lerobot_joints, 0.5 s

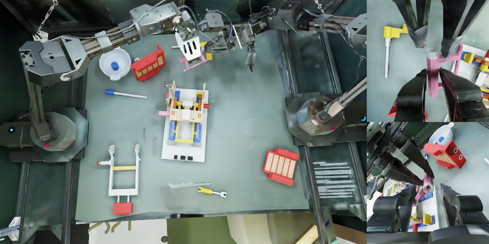R joints -56 8 31 83 57 104, 235 -80 164, -19 89 -41, 74 -15 -66, 33. L joints 26 29 -25 -4 68 14, 226 -36 150, 6 -30 -95, -98 -21 0, 17. Camera -204 20 861, 26 -1 -97, -6 -100 -1
{"right_j1.pos": -55.8, "right_j2.pos": 7.8, "right_j3.pos": 30.8, "right_j4.pos": 83.4, "right_j5.pos": 56.8, "right_j6.pos": 104.3, "right_grip.pos": 53, "left_j1.pos": 25.7, "left_j2.pos": 29.0, "left_j3.pos": -24.9, "left_j4.pos": -4.2, "left_j5.pos": 67.8, "left_j6.pos": 13.8, "left_grip.pos": 27}

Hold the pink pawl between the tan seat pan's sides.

{"right_j1.pos": -54.0, "right_j2.pos": 9.2, "right_j3.pos": 29.6, "right_j4.pos": 84.6, "right_j5.pos": 55.4, "right_j6.pos": 104.2, "right_grip.pos": 54, "left_j1.pos": 25.6, "left_j2.pos": 28.3, "left_j3.pos": -24.8, "left_j4.pos": -4.2, "left_j5.pos": 67.6, "left_j6.pos": 13.7, "left_grip.pos": 0}
